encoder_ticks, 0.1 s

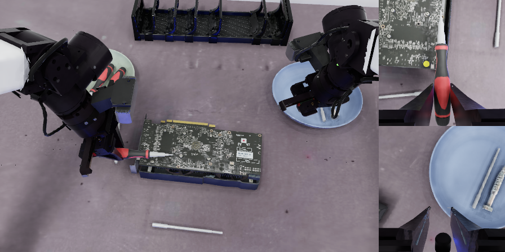R joints 9 108 83 -43 -4 -18, 427 -218 84, 32 13 -94, 46 -89 3, 24. L joints -24 95 67 -51 17 60, 285 123 84, 3 -34 -94, -100 -9 0, 20. Camera -38 -41 621, 59 7 -81, 11 -99 0
2150,3280,2990,1554,2005,1847,24,1776,3133,2812,1468,2237,2730,20

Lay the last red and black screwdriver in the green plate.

2190,3236,2939,1550,1993,1797,24,1824,3144,2829,1481,2227,2680,0
